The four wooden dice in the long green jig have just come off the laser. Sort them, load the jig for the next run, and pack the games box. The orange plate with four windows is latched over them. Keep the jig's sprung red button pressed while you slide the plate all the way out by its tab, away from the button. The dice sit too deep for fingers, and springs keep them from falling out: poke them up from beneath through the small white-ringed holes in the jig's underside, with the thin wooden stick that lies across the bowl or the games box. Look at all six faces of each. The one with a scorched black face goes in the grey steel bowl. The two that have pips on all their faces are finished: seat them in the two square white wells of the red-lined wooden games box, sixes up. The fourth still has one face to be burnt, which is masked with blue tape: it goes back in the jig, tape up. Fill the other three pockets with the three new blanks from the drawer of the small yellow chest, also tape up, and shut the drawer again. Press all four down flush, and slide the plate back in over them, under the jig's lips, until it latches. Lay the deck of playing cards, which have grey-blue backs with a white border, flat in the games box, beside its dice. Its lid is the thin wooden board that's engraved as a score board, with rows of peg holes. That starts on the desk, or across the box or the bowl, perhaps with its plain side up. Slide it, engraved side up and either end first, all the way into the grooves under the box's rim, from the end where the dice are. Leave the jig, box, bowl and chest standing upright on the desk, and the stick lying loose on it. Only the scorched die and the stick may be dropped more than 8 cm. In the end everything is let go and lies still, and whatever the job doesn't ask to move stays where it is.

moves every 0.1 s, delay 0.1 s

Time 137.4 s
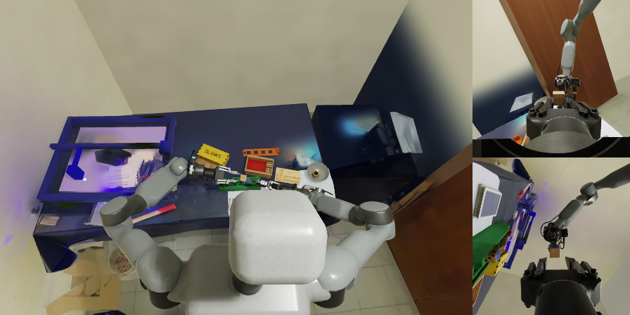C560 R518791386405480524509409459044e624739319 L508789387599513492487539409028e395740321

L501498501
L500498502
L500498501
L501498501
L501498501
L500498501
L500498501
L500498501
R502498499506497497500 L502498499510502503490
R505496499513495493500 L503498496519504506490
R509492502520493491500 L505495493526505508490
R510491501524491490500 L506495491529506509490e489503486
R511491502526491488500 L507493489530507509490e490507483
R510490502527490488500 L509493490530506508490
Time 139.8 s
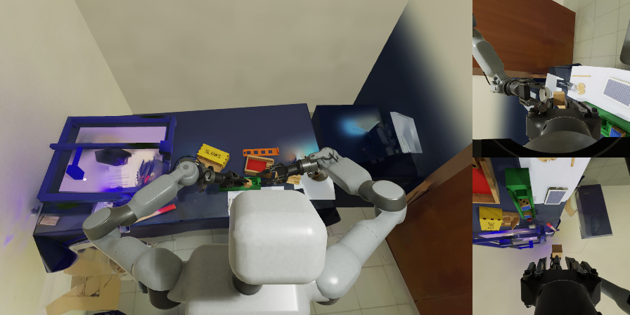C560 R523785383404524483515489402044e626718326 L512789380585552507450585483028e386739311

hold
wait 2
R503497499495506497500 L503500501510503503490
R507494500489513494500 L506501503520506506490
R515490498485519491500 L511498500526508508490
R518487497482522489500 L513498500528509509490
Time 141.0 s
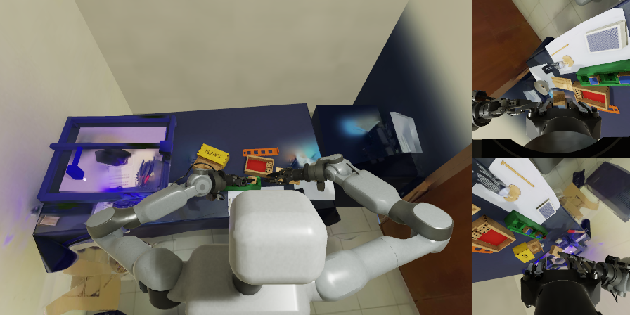C560 R533781383417554517453451426044e642704302 L518789385573560534432554550028e388740312

R505490500484521490500 L514499498529510510490
R494500502490512494500 L513500497525509509490
R484506505497504498500e494491519 L511501497522508508490
R488509503e495492516 L507500498512505504490
R495504500 L503501497503502501490
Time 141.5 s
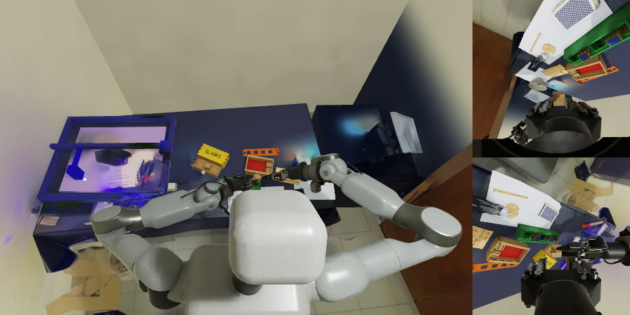C560 R532780384430567525431447450044e643702298 L523788386568554549435513575027e390741315

hold
hold
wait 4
R501495499502498495500 L499501500508503504490
R501490498505495490500 L499501500516507508490
R493488500508492486500 L498503498521510510490
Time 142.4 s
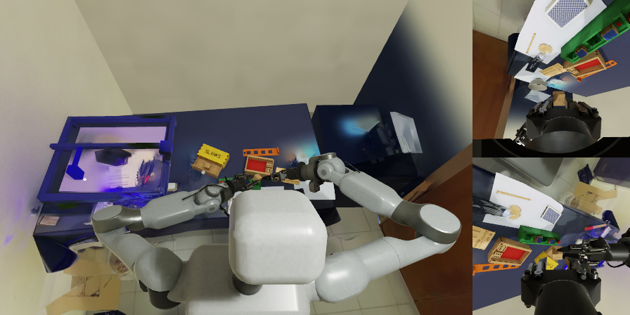C560 R532781384433570525429451448044e642700301 L524788386568552552438502579027e390740315

R488491502509490483500 L497503500524511512490
R483501503506493490500e488480525 L497505499525511513490
R482508505503497497500e488483524 L498504499525511513490
R493512500 L496506500525511513490
R497504500 L495505501525511513490e498490504
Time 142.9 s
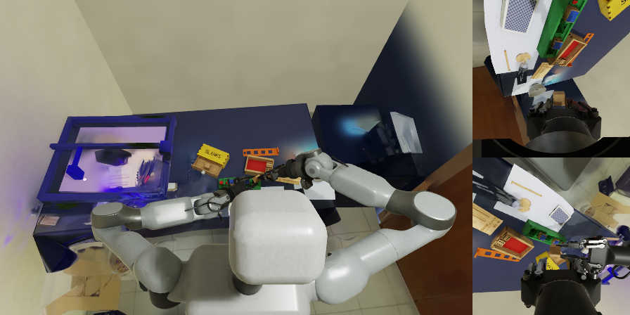C560 R527781385443578527428469438044e638693308 L523788386568543560460453579027e389735318

L495505502525511513490
Re497490503 L495505502525511512490
Re497487503 L495505502522509511490
L496505501520508511490e529441547
L498504500511505507490e521463529
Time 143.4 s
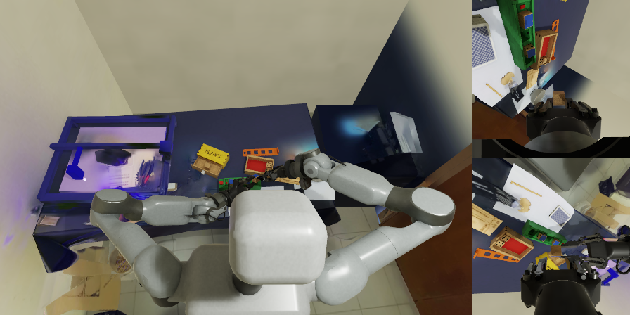C560 R527781385444578527428469438044e637690310 L522789386571531563487418555027e391723326

L497505501503502503490
L498503502
L499501501
L499501501
hold
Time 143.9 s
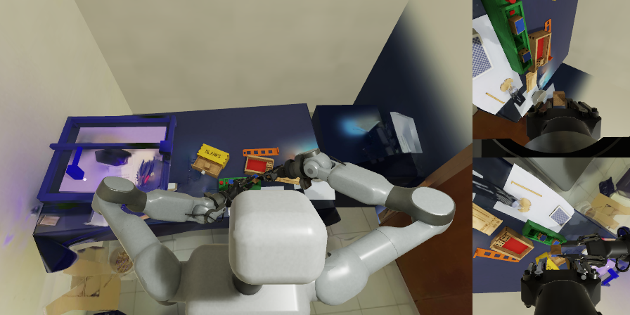C560 R527781385444578526428469438044e636690311 L522790387572530563492414551027e396715333

hold
R496506501
R491512503
R489518503
R488520503499499499500e486493522
R489519503e486492521
R491516503
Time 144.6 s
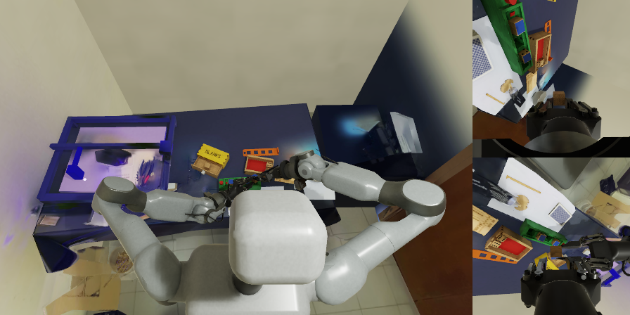C560 R522787387443578527428469438044e633689316 L521791387571531563492414551027e396715333

R494509502500499499460 L504496497
R497503500500500500460 L505496496
R499499502500500500465 L502499498
R499499502500501500473 L501500498
R500499502501501500473 L501500498
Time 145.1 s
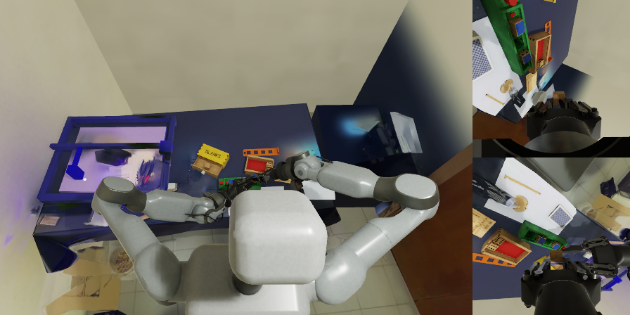C560 R521791387444579525428469437028e630688320 L521790387571530563492414550028e396715333

R499498502501500500473 L501500499
R499498502 L501499499
R500498502 L501499499
R500498502 L501500499
R500499502 L501500499
R499499502
R499498502
R500498502
R499499502
R499499502
R499498502
R499498502
R499499502
R499499502
R499498502 L501500499500500500518
R499498502 L501500499500500500518
R499498502 L501500499500500500516
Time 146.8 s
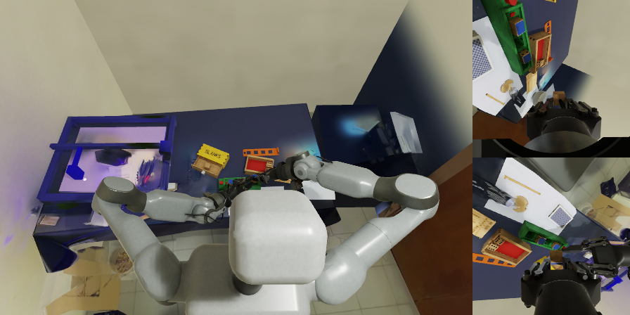C560 R521791387444579525428470438027e630688320 L521790387572530563492414551034e396715333

R499499502 L497501502500499501505
R500499502 L496501503
R500499502 L497501503
R500499502 L497501503
L488497495
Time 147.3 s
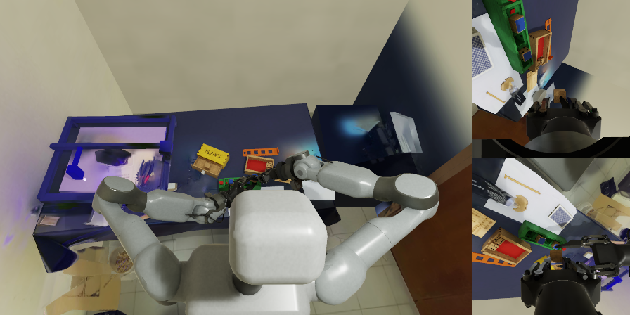C560 R520791387444579525428470437027e630688320 L522790386572530562492414551044e395714333

L479494488
R506492498 L461495484499499504500e482465488
R512485494501501499490 L450496484499499507500e482451486
R510500503507511495490 L441502495499499511500
R505520512512519490490 L439509501497499514500
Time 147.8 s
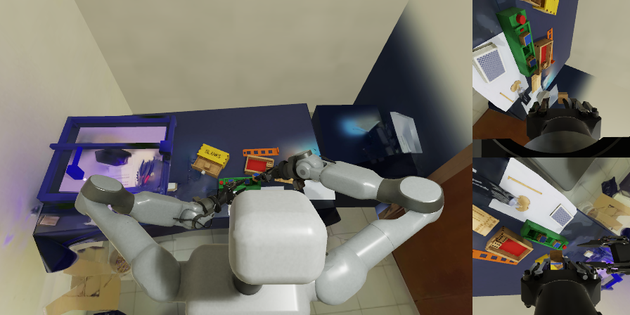C560 R524787389447579531425473439027e630688319 L508787378571536561498415552045e390702328

R496537504511520488490e475506538 L447509507498498513500e493457486
R492542503512521487490e458514556 L459506506500498510500e500464492
R491546503512521486490 L477504504500499506500
R487548501511520487490 L489502504
R485547503510517488490 L495500503e514486511
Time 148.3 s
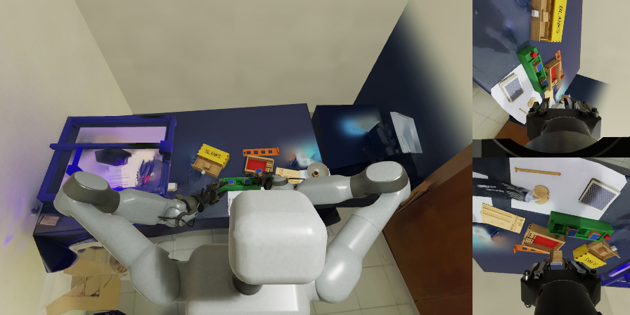C560 R527802400486572568403504476027e615695337 L490790378564548560511417555045e387685323

R485548503509515489490 L495501503e519483515
R487540500505508494490 L495501503
R488533495 L494502504
R498518497 L495501504e511493507
R501508498 L496501504e511493507
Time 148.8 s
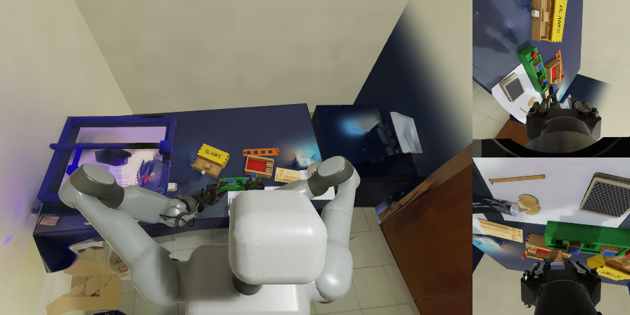C560 R523819402506564577401516495027e590713351 L490790377564548560511417555045e392681327

R500502499 L496501504
R500501498 L495501505
R501501498 L495500505
R501501498 L495500504
R500501499 L495500504
L495501504
L495501505
L495501505
L495501505
L495501505
L495501504
L496501503
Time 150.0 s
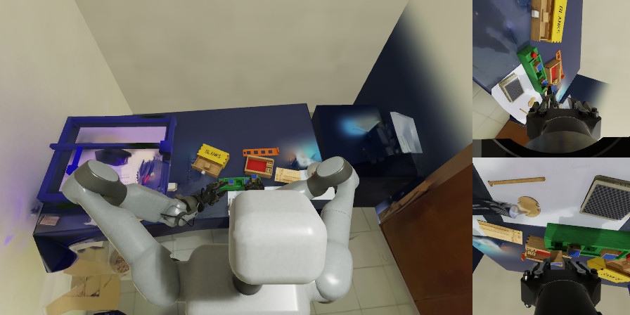C560 R523820402506564577401516494027e589713351 L490790378564548560511417555045e395679328

L498500502
L498500502
L498500502
L498500502
L498500502
L499500502
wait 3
R501504497
R502507495
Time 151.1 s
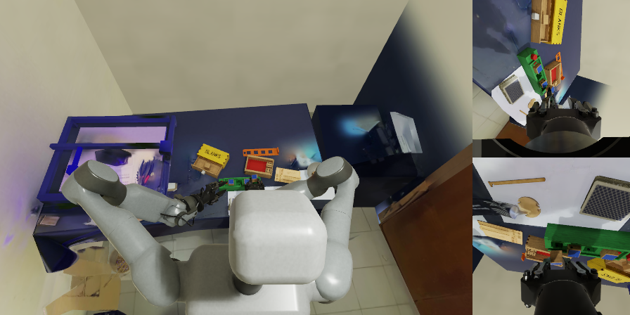C560 R523820401506564577402516494027e589714351 L489791378563549561511417555045e394679328

R502509494
R502508495
R500505499
R499502503
R498501505e501507499
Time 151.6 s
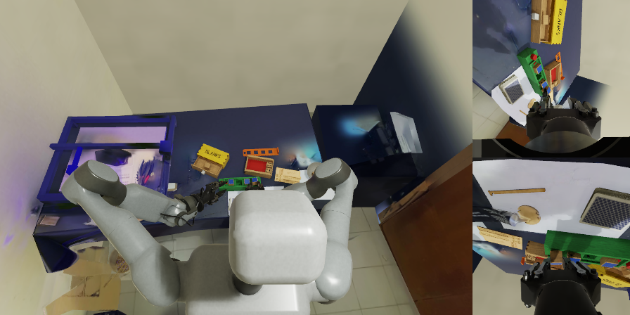C560 R523824399506564576402517494027e589716351 L489791378563549561511417555045e394679328

R497500505e501508498
R498500504
R497500504
R497502503
R498503501
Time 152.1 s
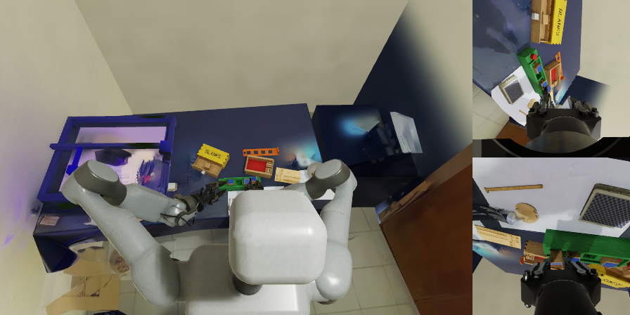C560 R523824401507564576402517494028e589718351 L489791378563549561511417555045e394679328

R499503499503500502490
R500502499505500505490
R502504497506500506490e514518490
R504505497506500506490e518522487
R506506495505501506490
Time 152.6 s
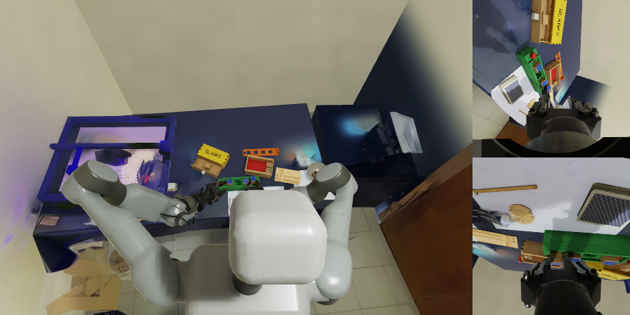C560 R522825401502558581401510495028e591722349 L489791378563549561511417555045e394679328

R506505496505501506490
R505505496502500503490e513515488
R504505497e511512491
R505504498
R504502499
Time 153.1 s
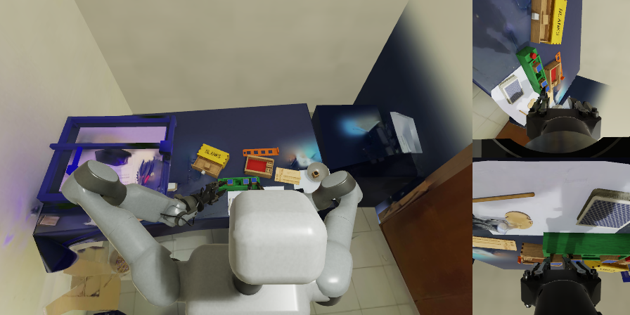C560 R522826400497554584400504495028e597729345 L489791378563549561511417555045e394679328

R504502499
R504502499
R504502499
R504502499
R503502499
R503502499
R502501500
R502501500
R502501500
R502501500
R502501500
R502501500
R502501500
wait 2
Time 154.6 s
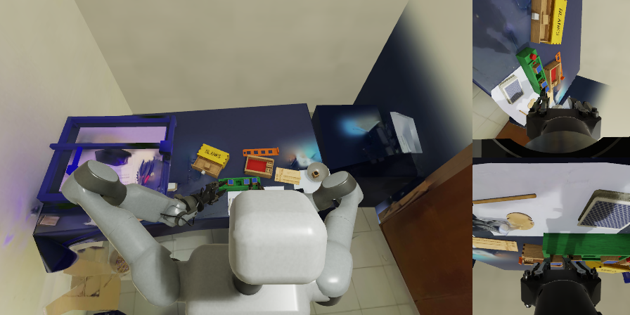C560 R523826400498554584400504495028e597729344 L489791378563549561511417555045e395678329

hold
R500500500500500500514 L491508514493500504495
R500500500500500500509 L482517529485500507495
R500489500500500500507e512506491 L472519550481499510500e528471510
R497475501e516502490 L468523558478499512500e535478517
R497468502 L465524564477500514500
R495466503 L464525566476499513500
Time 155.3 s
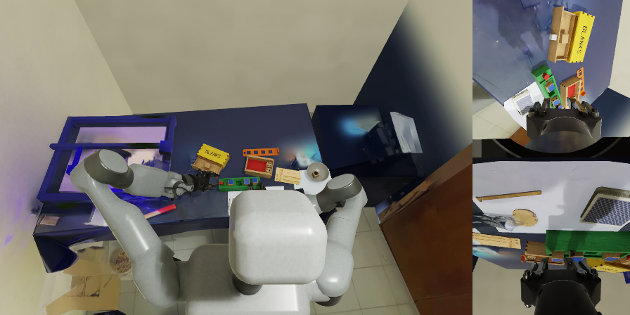C560 R525822399499555583400506496036e601730342 L478802393554575538520445581040e406672334

R494475504 L464525567476499513500
R494487503e506505494 L463526567476499514500
R495494502e505511493 L467526564479499513500
R496497501 L469527561481499511500e545606526
R495496501 L480528542488499507500e534593514
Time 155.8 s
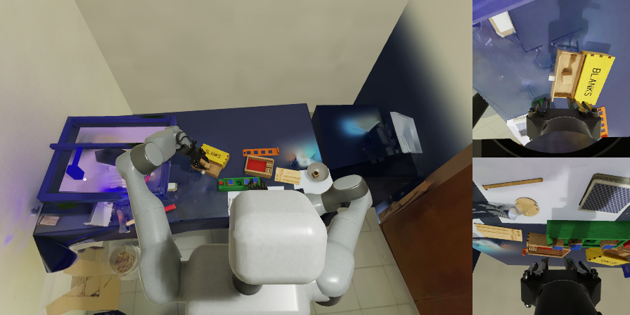C560 R525816400499555583400505496036e605729341 L461816418537593498527491596040e425690350

R495495502 L490529526494498504500e526577505
R495495502 L495520514499498502500
R494495502e501505498 L497506506
R494495502e500505498 L497497504
R495495502 L498498501
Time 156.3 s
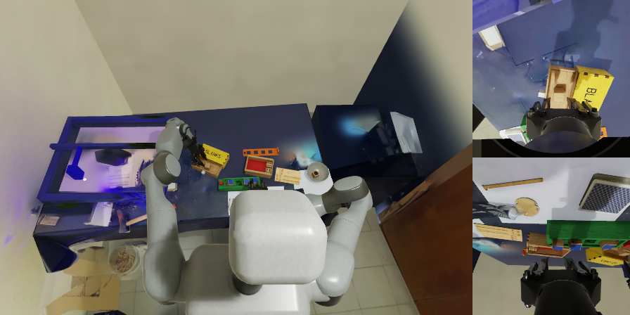C560 R525816400499555583400505496036e605730340 L458825426533594491526500597040e434714353

R495495502 L498499501
R494495502 L498499501
R494495502 L498499500
R494495502
R495496501
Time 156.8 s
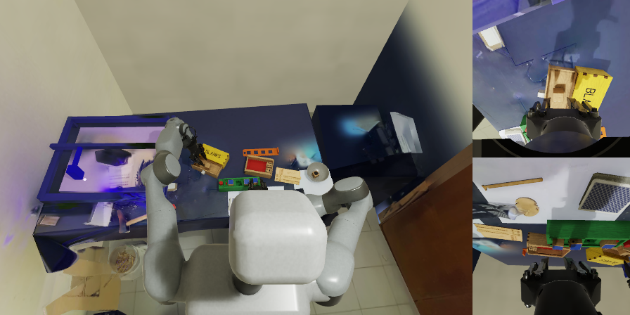C560 R524816400499555583400505496036e606730339 L458825426533594491526500597040e433714353

R497497501 L498498501
R498498501 L498498501
hold
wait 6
R501496494498499511509 L500510500
R501492489496498522509 L502519499
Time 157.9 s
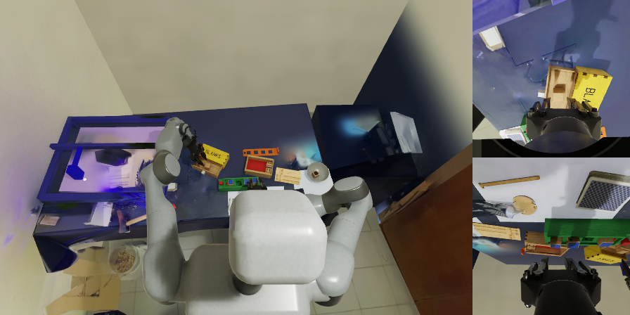C560 R522815399496555583400501494037e608730337 L457825427532594492526500597040e434715353

R512490485493499529507 L505523498
R515489483492499532500 L507520498e511529496
R519488483492500532500e554493431 L504511501500500499460
R519489483492500532500e544494432 L503504501500500499460e504510498
R519491483491500532500 L502500502501500499471
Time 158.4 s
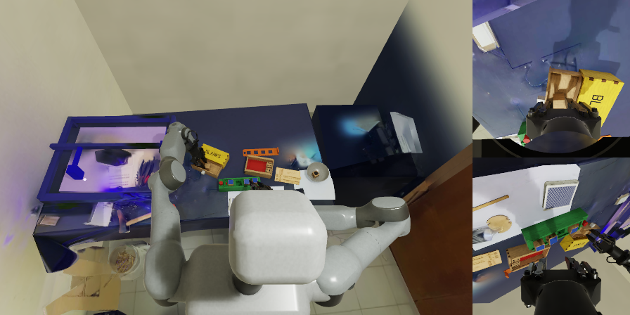C560 R520808391459553574416447491044e631725316 L458833426532594491526501596028e437724352

R518492483491500531500 L502500501500500500474
R517492484492500531500 L500490500500500500474
R515493483492499532500 L501480501500500500474
R514494483492498532500 L501466499500500499490
R513495484492498532500 L503460498
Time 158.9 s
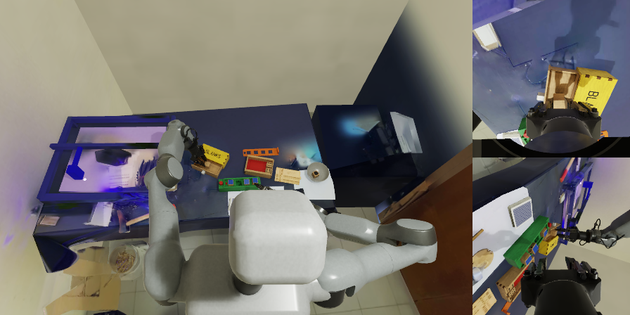C560 R523799382429530563462408500044e641723297 L459827426533594491526500597027e433718352

R511495484491498532500 L520463481498496487490
R508495483491498532500 L537469466496491476490
R501494487492498530500 L543477453493489471490e439488477
R494495490492497529500 L550477452494489469490e443503474
R485497499495498519500 L553476454495489467490
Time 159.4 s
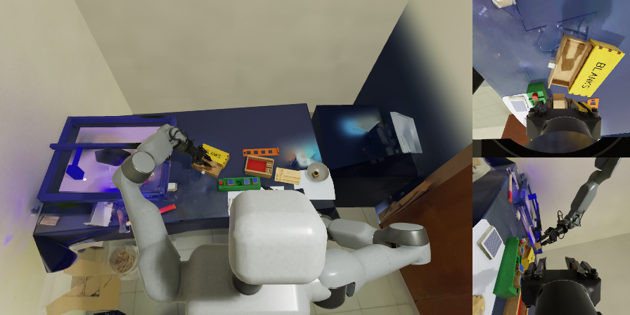C560 R526792375418494558518403515044e639729297 L471811416562579496511496599027e413703346

R479501508497499508500 L551478451494489468490
R485498507499499503500 L549479452493489469490
R494499503 L548478452494489469490e468536471
L547478453494489469490e473544469
L545477454494489469490
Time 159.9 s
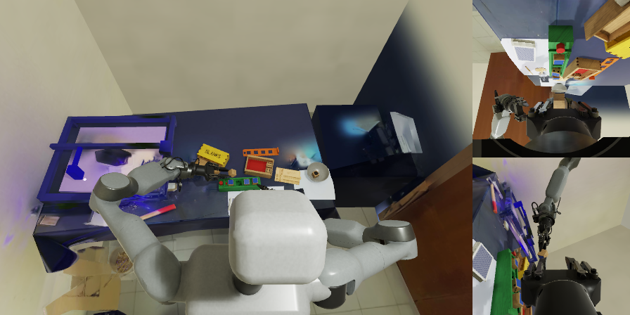C560 R520791377419486557530406519044e635736302 L495799396594534510489502599027e395714332

L541479461495490473490
L535483465495492477490e493552470
L519491481497495487490e494537476
L505497495498498495490
L499497505
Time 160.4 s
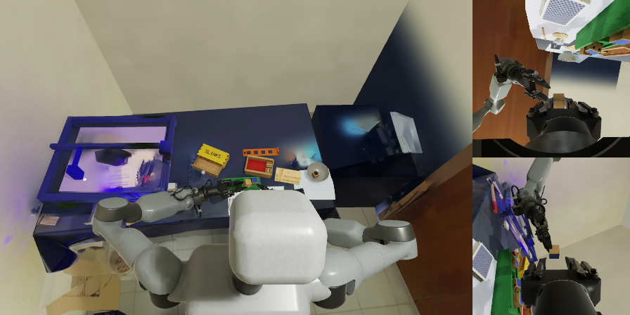C560 R520791377419486557530406519044e635736302 L512792381598499522479514597027e390733320

L499499502
hold
hold
R494499504
R488497508
R484495511
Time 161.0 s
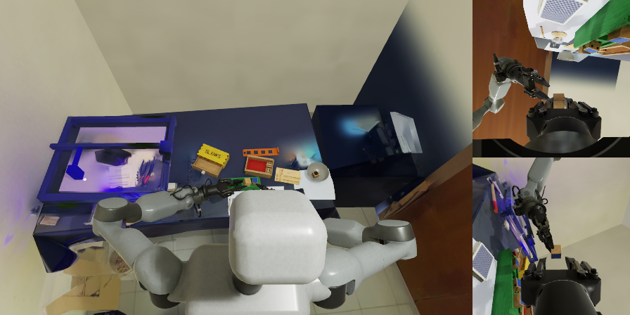C560 R519791378419487557529406520044e634736303 L511791381598499522479514597027e390733320

R483494511
R484495510
R486496510
R492497506500500501460
R497498502500500501460
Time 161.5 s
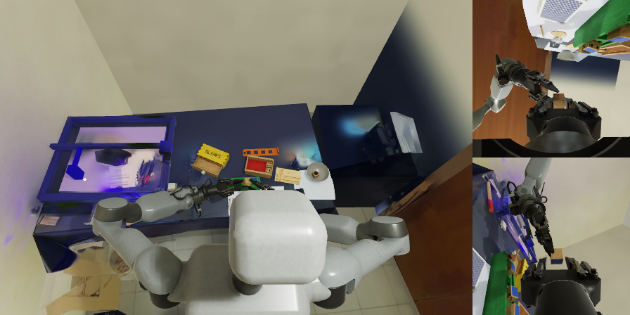C560 R512790382419486557530407520039e632738306 L511791382598499522479514597027e390733320

R500500500500500500465
R500500500500500500473
R500500500500500500473
R500500500500500500473
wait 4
L500500500500500500519
L500500500500500500519
L500500500500500500517
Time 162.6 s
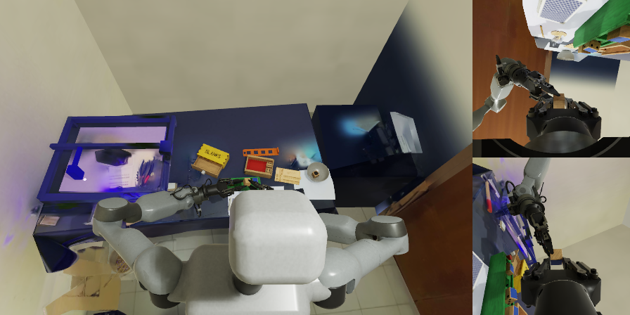C560 R512789383419486557530407520027e631739307 L511791382598499522478514597034e390733320

L500500500500500501505
hold
hold
hold
L489501498
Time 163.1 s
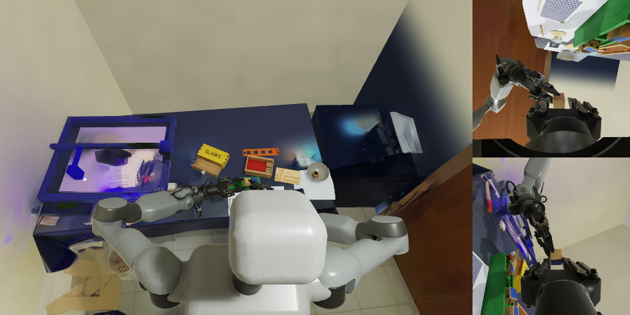C560 R512789383419486557530407520027e631739306 L511791382597499522478514597045e389733319

L478501496
R508503494500500498490 L464502496495496498500e479505470
R516505488500500496490 L459503495489493496500e476508461
R512511494501499483490 L464504496481488493500
R502515504502498472490 L474501499476486491500
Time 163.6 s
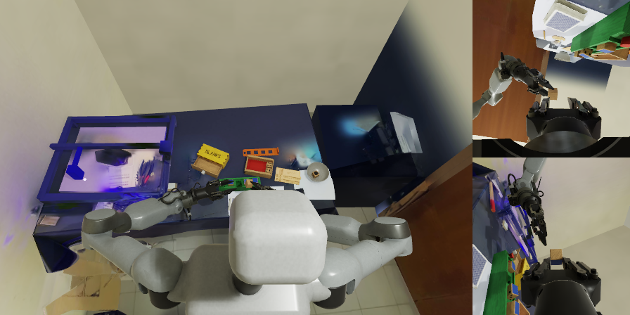C560 R514792380418491556523405520027e633736305 L496792380595498530472525593045e383734308

R496506513504497468490 L480502496474486491500
R494505514504496467490 L479502497474485491500e484500466
R492503514504496467490 L480501497475485491500e485500465
R491503515504497467490 L481500497476485490500
R489503514504496467490 L485499497480488492500
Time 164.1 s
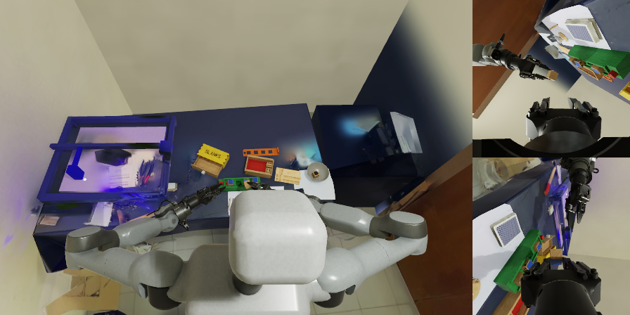C560 R513801386424538552464408514027e637724306 L484793380583501556458567561045e376732294

R486503513504495467490 L489501496484491494500
R484503513504495467490 L494499498492496497500
R482503512504495468490 L499499498
R480504512504494468490e454483566
R479506512503494467490e441480569
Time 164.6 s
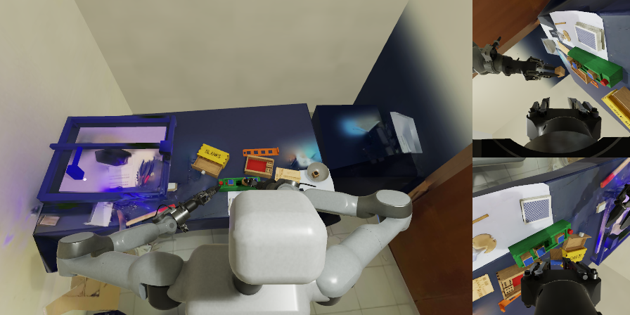C560 R511808392456573553416445506027e625719324 L480793379577506563458580543045e373729288

R480506513504493466490 Le500504495
R479506514504493466490 Le500504495
R480512512503494467490
R480515512503494469490
R484520506502496480490
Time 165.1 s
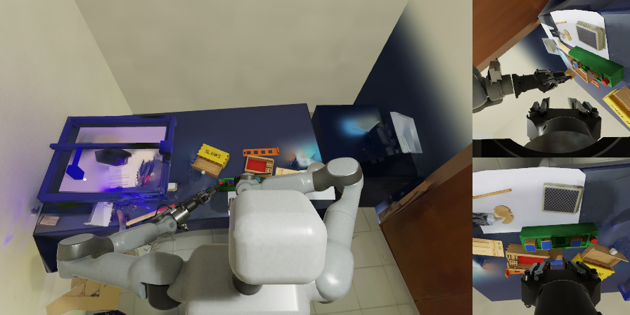C560 R507813399501583556400503497027e592713350 L480793379577506563458580544045e373730287

R488523503501497490490e456500512
R497517500500499496490e479498505
R500505501
hold
hold
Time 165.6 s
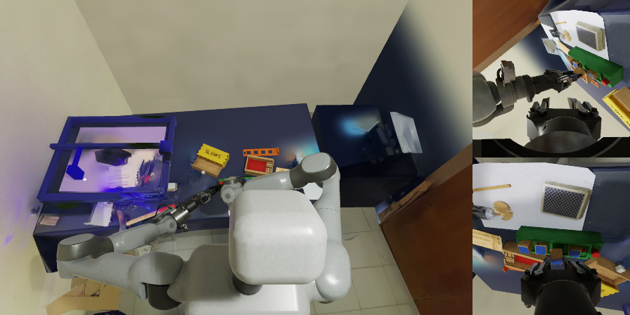C560 R503820400510581558402517494027e575713355 L480793379577506563458580544045e373730287

hold
R500504500
R500508500
R500511499500499499490
R500511498
R498507499
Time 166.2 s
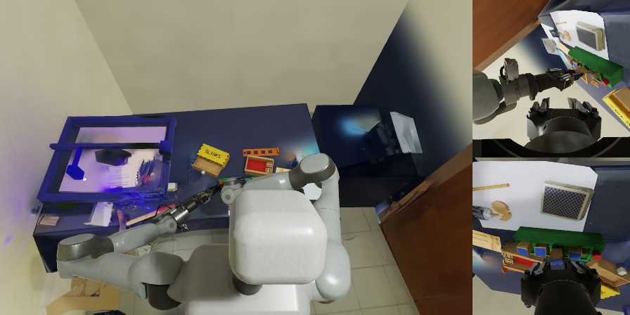C560 R503822400510580559402517494027e574714355 L480793379577506563458580544045e373730287

R497504501
R496502502
R496502502
R496502502
R496503502
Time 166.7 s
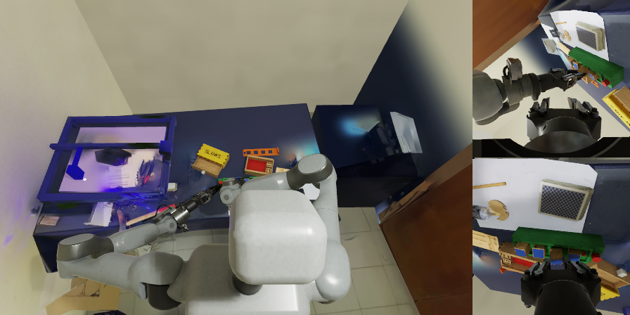C560 R502823401511580559402518494027e573715355 L480793379577506563458580544045e373730287

R497504500
R498506498
R500506497503500503490
R502505497505500505490
R504506495505500506490
